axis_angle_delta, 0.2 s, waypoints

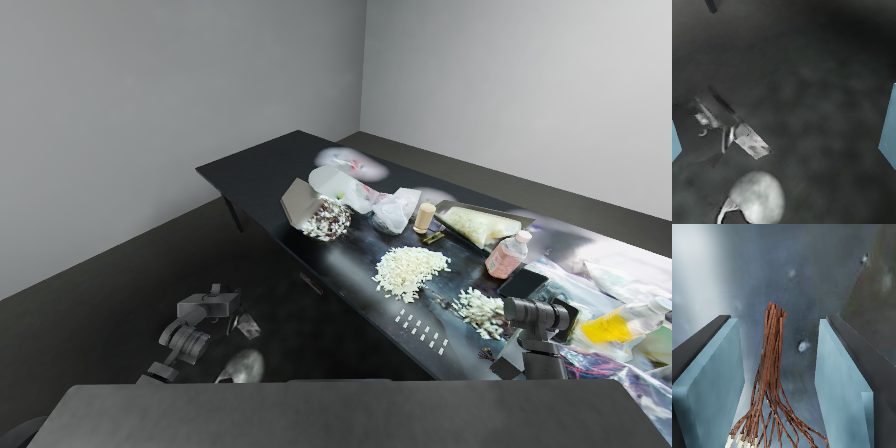R 252 -477 50, -8 -5 -100, -59 81 1, 28. L 487 416 71, 75 4 -66, 2 -100 -4, 82. Base. Camera 73 2 800, 73 0 -68, -1 -100 -1

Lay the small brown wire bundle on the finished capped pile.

right position: 2.1 -1.1 3.0; rotation: 0.01 -0.06 1.00 8.6; gripper: 2.1
left position: 0.0 0.0 0.0; rotation: -0.90 -0.37 -0.24 0.1
base: 0.0 0.0 0.0
